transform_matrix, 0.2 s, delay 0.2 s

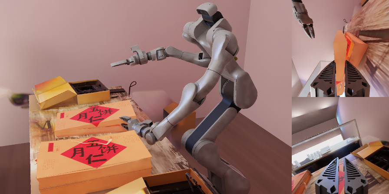R 431 -500 355, 96 -18 -20, -24 -89 -38, 21. L 465 -185 74, 27 -96 -9, -13 5 -99, 38. Base. Camera 983 1627 919, -33 -88 -34, -94 35 0
right matrix: 0.113 -0.244 0.963 0.431 -0.412 -0.894 -0.178 -0.500 0.904 -0.377 -0.202 0.355; gripper: 0.021
left matrix: -0.953 -0.135 0.271 0.465 -0.280 0.052 -0.959 -0.185 0.115 -0.990 -0.087 0.074; gripper: 0.038
base: 0.000 0.000 0.000

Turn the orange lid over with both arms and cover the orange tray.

right matrix: 0.114 -0.245 0.963 0.432 -0.416 -0.892 -0.178 -0.500 0.902 -0.380 -0.204 0.353; gripper: 0.022
left matrix: -0.952 -0.143 0.271 0.463 -0.280 0.045 -0.959 -0.185 0.125 -0.989 -0.083 0.073; gripper: 0.000
